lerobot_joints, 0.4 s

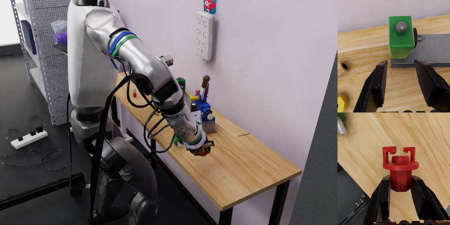R joints -35 -71 87 11 36 -7 0, 242 -218 50, 48 32 -82, 85 -42 32, 26. L joints -6 34 -14 -5 -47 37 18, 286 208 82, 71 0 -70, 0 -100 0, 38. Camera -87 -875 585, 28 83 -48, 95 -32 0
{"right_j1.pos": -34.9, "right_j2.pos": -71.4, "right_j3.pos": 87.0, "right_j4.pos": 11.2, "right_j5.pos": 35.6, "right_j6.pos": -7.4, "right_j7.pos": 0.0, "right_grip.pos": 32, "left_j1.pos": -6.3, "left_j2.pos": 33.6, "left_j3.pos": -13.6, "left_j4.pos": -5.0, "left_j5.pos": -46.7, "left_j6.pos": 36.5, "left_j7.pos": 17.8, "left_grip.pos": 48}

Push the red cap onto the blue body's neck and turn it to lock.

{"right_j1.pos": -35.6, "right_j2.pos": -58.1, "right_j3.pos": 86.7, "right_j4.pos": 19.6, "right_j5.pos": 12.6, "right_j6.pos": -2.5, "right_j7.pos": -31.8, "right_grip.pos": 0, "left_j1.pos": -6.3, "left_j2.pos": 33.6, "left_j3.pos": -13.6, "left_j4.pos": -5.0, "left_j5.pos": -46.7, "left_j6.pos": 36.5, "left_j7.pos": 17.8, "left_grip.pos": 48}
